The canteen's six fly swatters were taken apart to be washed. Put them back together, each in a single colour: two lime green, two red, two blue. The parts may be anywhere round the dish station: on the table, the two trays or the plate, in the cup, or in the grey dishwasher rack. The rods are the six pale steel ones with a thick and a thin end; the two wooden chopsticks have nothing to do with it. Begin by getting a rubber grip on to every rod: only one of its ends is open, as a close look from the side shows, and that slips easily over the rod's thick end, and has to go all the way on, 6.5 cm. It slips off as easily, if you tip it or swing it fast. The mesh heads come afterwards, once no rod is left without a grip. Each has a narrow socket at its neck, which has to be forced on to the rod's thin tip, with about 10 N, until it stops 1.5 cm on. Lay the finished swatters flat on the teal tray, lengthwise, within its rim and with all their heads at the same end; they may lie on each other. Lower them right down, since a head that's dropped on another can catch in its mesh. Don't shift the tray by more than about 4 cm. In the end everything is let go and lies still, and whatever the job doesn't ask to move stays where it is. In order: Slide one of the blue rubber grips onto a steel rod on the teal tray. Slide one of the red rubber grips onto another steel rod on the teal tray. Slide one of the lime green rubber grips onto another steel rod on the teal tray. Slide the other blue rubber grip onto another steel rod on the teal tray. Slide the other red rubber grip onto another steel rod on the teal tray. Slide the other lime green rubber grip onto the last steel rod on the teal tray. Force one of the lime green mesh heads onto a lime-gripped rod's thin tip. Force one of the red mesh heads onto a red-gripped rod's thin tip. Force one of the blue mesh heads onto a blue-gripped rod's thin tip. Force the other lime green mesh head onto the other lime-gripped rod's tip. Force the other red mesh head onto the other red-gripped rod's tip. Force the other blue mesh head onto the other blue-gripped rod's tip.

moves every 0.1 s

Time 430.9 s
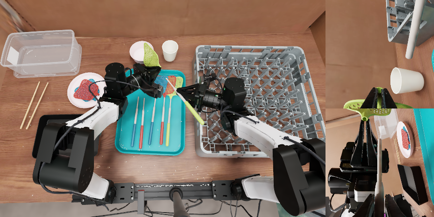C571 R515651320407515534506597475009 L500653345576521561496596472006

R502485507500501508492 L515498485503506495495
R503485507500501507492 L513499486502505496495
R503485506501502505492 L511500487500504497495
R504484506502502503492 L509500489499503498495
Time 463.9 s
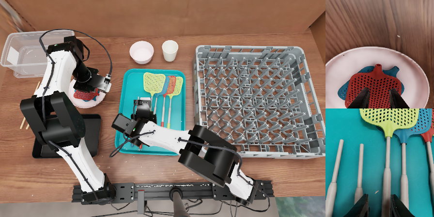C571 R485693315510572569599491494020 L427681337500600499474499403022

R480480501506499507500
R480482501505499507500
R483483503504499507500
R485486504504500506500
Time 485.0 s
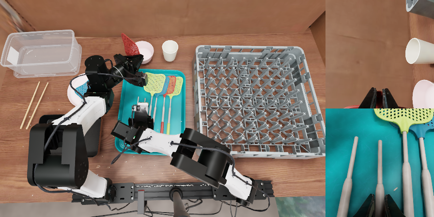C571 R481697314506565576600497494009 L483646354568516571504597474008

R490468504496498501492
R488454506498499504492
R487456507500499507492
R492448509500499517492
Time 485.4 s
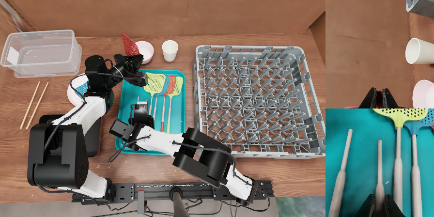C571 R482696313509571570600491496009 L483646354568516571504597474008

R498440510500498524492
R507435510498498528492
R509435511499497530492
R510441510498496530492
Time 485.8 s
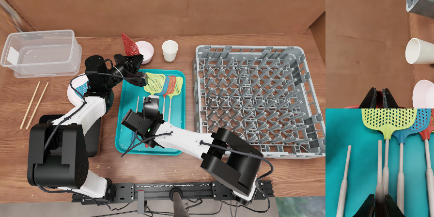C571 R488686314491575565599516495009 L483646354568516571504597474008

R511447507497495529492
R511448506497494528492
R510446506498494529492
R509444506498494530492
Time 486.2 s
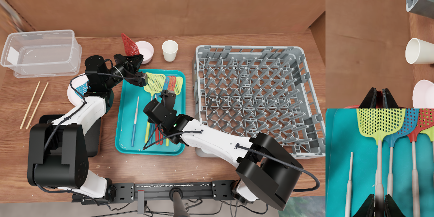C571 R496680314471576558591541492009 L483646354568516571504597474008

R509444506498494530492
R510444505498494530492
R510445504499494531492
R510444504499494531492 L509504496500502500493
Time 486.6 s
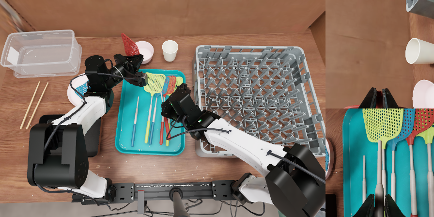C571 R503672315451570551578562489009 L483646354568516571504597474008

R511444503499494531492 L518507492500504500493
R510444502499494531492 L525511488500505500493
R511443501499494531492 L531517485499507500493
R511444501499494531492 L534524482497507500493
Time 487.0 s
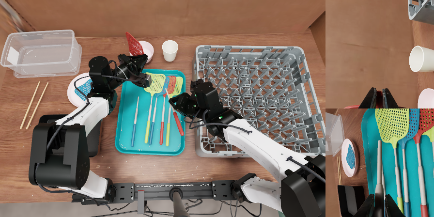C571 R510665317432558545557580483009 L488645353571513569503598479008

R511445501499493531492 L533527482495507501493
R509448500499493530492 L531529481494507501493
R506451500500493527492 L527528482495506501493
R503456498501494522492 L521526485495505501493
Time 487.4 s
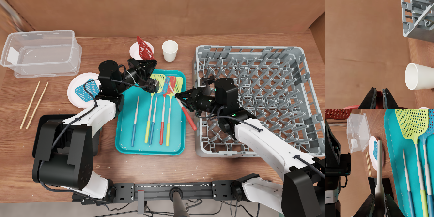C571 R515657318418539541533592479009 L497647348576513564502598478008

R502462500500495520492 L518524485495504501493
R502467503500496519492 L516522485495504501493
R503471505499496518492 L516520485496504501493
R502478503499497512492 L513518488496503501493
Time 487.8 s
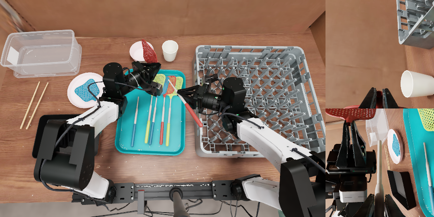C571 R516653319411525537517596477009 L500649346578514561501597477008

R500480504499498511492 L511516488496503501493
R498479507501498512492 L511515486496504501493
R499480510500499512492 L512515485497504501493
R499483509498499512492 L513514483497505501493
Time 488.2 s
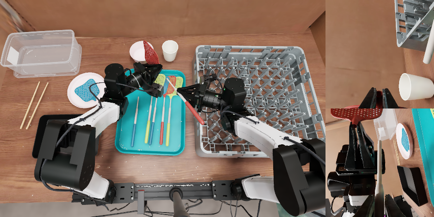C571 R515652321407515535506596474009 L501650345579514560500597476008

R500482507500499510492 L512512484497505501493
R501483506500500506492 L510510486498504501493
R501483504502501504492 L509509488498503501493
R501480505505501502492 L508509488498503501493
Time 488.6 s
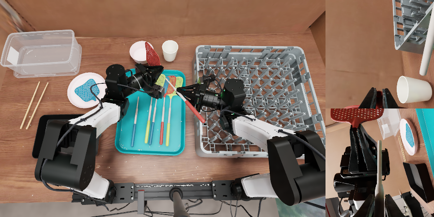C571 R515652321406512533501595469009 L502650344579515559500597476008

R501481505506501502492 L508509489498503501493
R501481506507501501492 L507509489498503501493
R501481506507501501492 L506506491
R501482505507501501492 L503502495
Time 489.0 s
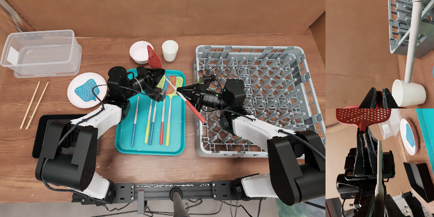C571 R515652321406511533500595468009 L504653342581516557499597474008

R500482505507501501492 L502500497
R500484504506501501492 L501499498
R500488503504501501492
R501494502
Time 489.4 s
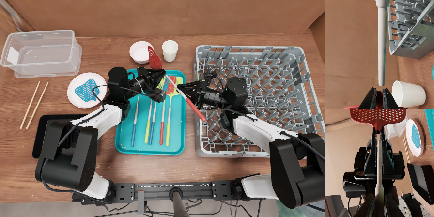C571 R515648322406509534499596473009 L504653341581516556498597474008

R501499502
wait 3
L501500499500501499493
L502499497499502499493
R500500501498501500492 L502499496499502498493
R500500502 L503499496499503498493
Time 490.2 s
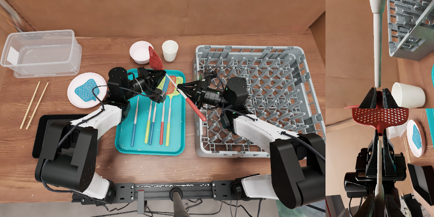C571 R515647322406508534499596474009 L504653340582516555498596474008

L502499497499502498493
L502498499
L502498499
L502498499
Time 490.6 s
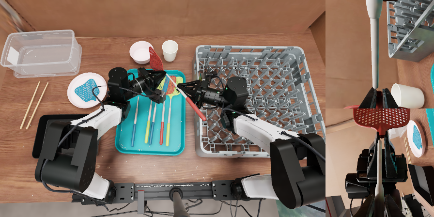C571 R515647323407508535499596473009 L505653340582516554498596473008

L501498499
L501498500
L501498500
hold
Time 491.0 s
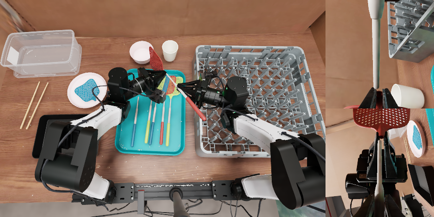C571 R515647323407509535499596473009 L505652340582516554499596473008

hold
hold
R500502500
R500502500
hold
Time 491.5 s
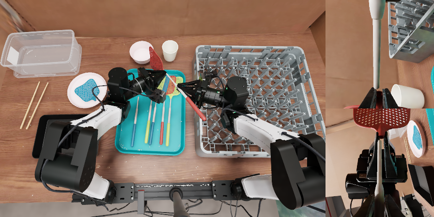C571 R515647323407509535499596473009 L505652340583515554500596473008

R500502499497500501492 L501500499499501499493
R500501499494500502492 L501501499498500499493
R500501498495500502492 L500501501497499499493
R500501498496500502492 L500501500
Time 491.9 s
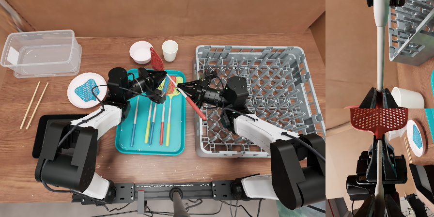C571 R515647323407509535497595469009 L505652339584515553501596472008

R500501498497500501492 L501501500498500500493
R500501499 L501501499499501500493
L502500498
L502500497499502499493
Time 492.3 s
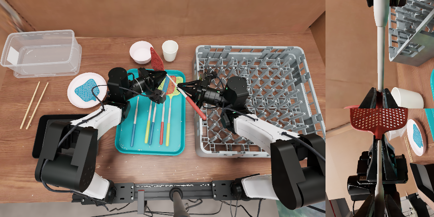C571 R515647323407509535497595468009 L505652339584515553501596471008

R500502499 L503500497
R500502499 L503500496498503499493
R500502498499499501492 L504500495499504499493
R499502498 L504500494499504499493
